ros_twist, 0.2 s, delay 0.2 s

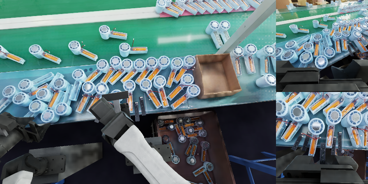R 138 -140 62, 37 -3 -93, 5 -100 5, 17. L 173 211 81, 75 -33 -58, -40 -92 0, 74. Camera 71 -192 671, 32 -3 -95, -10 -100 0

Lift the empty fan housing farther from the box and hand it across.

right_twist: {linear: {x: 0.005, y: 0.002, z: 0.006}, angular: {x: 0.01, y: -0.03, z: 0.02}}
right_gripper: {position: 0.012}
left_twist: {linear: {x: 0.000, y: 0.000, z: 0.000}, angular: {x: 0.00, y: 0.00, z: 0.00}}
left_gripper: {position: 0.074}
